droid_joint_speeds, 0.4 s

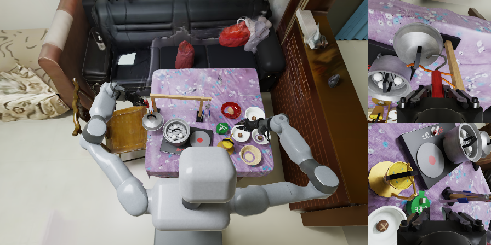R joints 46 8 -93 92 -3 41 -37, 501 -317 232, 32 56 -77, 52 57 63, 26. L joints -44 -51 109 -48 108 6 -67, 655 285 266, 17 -56 -81, 97 24 3, 22. Camera -101 24 1463, 46 0 -89, 0 -100 0

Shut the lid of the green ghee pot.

[0.00, 0.00, 0.00, 0.00, 0.00, 0.00, 0.00, 0.71, -0.10, 0.07, 0.04, -0.20, 0.11, 0.14, -0.05, 1.00]
